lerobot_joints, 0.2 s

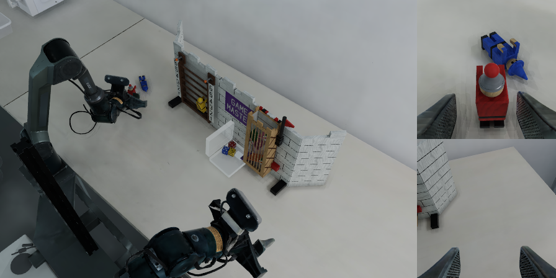R joints -11 32 -42 -3 52 4, 184 -356 293, 79 -21 -57, -27 -96 -1, 53. L joints -13 116 -28 -48 -54 6, 364 365 29, 72 48 -50, 55 -83 -2, 54. Camera -108 -512 1010, 43 43 -79, 70 -71 -1
{"right_j1.pos": -11.5, "right_j2.pos": 31.6, "right_j3.pos": -42.1, "right_j4.pos": -3.0, "right_j5.pos": 52.2, "right_j6.pos": 3.6, "right_grip.pos": 53, "left_j1.pos": -12.7, "left_j2.pos": 116.0, "left_j3.pos": -27.7, "left_j4.pos": -47.8, "left_j5.pos": -53.9, "left_j6.pos": 6.0, "left_grip.pos": 54}

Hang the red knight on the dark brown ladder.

{"right_j1.pos": -11.5, "right_j2.pos": 31.6, "right_j3.pos": -42.1, "right_j4.pos": -3.0, "right_j5.pos": 52.2, "right_j6.pos": 3.6, "right_grip.pos": 53, "left_j1.pos": -12.9, "left_j2.pos": 116.1, "left_j3.pos": -28.3, "left_j4.pos": -47.5, "left_j5.pos": -54.3, "left_j6.pos": 5.6, "left_grip.pos": 55}
